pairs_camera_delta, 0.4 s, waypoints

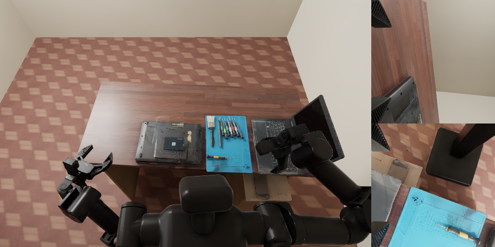R 359 176 1031, -15 56 81, -33 -80 50, 103. L -387 116 1079, 36 -64 68, 93 31 -19, 103. Camera 1098, -1 -52 -85

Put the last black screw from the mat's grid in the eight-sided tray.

done
